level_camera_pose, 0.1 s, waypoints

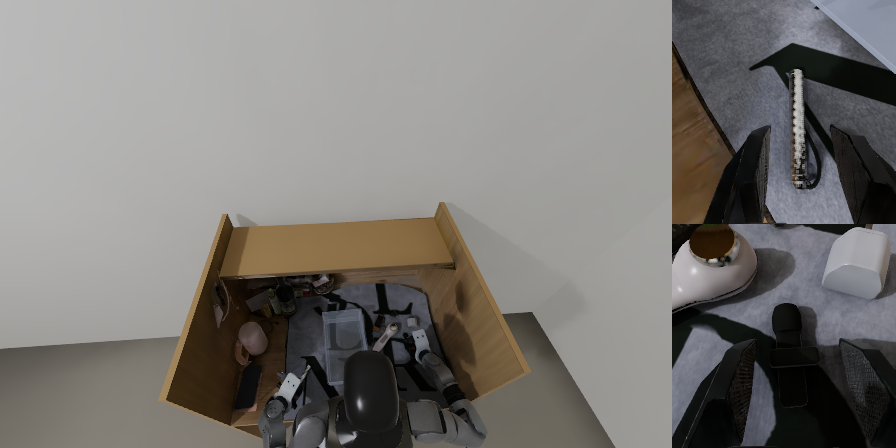R 283 1085 382, -21 63 75, 96 -1 27, 48. L -151 1042 226, 31 68 67, 86 10 -50, 35. Camera 1111, -1 72 69, 100 2 0
R571771345479563575596499527048 L462761307531568567586510450035

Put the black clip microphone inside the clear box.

R569774344477565572596501530006 L462761307531568566586510450036
